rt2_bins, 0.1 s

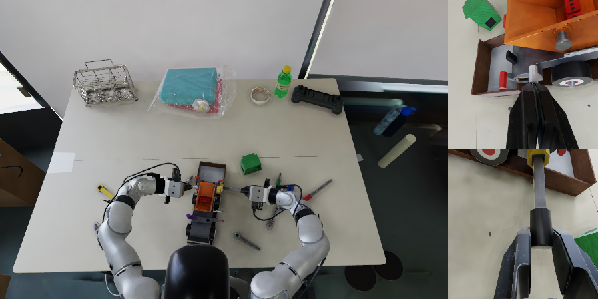R 347 -133 39, 38 74 -56, 90 -16 41, 18. L 357 68 68, 18 -80 -57, -87 15 -47, 1. Camera -5 -37 995, 48 -2 -88, -3 -100 1

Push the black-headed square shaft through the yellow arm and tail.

0 128 131 128 128 128 128 255 128 128 128 128 128 128 250
